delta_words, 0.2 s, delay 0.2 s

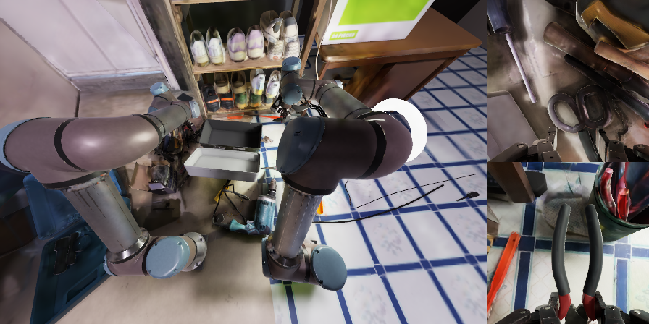R 228 616 628, 12 99 2, 16 0 -99, 42. L -350 696 614, 21 98 1, -74 15 65, 48. Camera 770, -2 88 47, 100 3 0

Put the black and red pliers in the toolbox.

R right 0 tipaway 0 close 40 L right 10 down 10 away 36 tipnear 5 ccw 16 tipleft 8 close 1
